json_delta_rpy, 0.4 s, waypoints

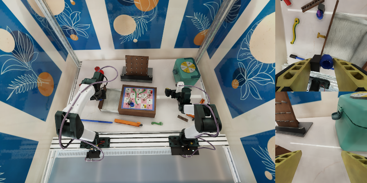R 380 -273 90, 88 20 -42, 16 -98 -13, 93. L 284 281 147, 17 16 -97, 15 -98 -14, 49. Camera -146 7 973, 50 0 -87, -2 -100 -1

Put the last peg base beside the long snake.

{"right": {"position": {"x": 0.0, "y": 0.0, "z": 0.1}, "rotation": {"roll": 0.0, "pitch": -0.1, "yaw": 0.0}}, "left": {"position": {"x": 5.1, "y": 73.0, "z": -14.6}, "rotation": {"roll": 0.6, "pitch": 2.2, "yaw": -25.5}, "grip": 0.07}}
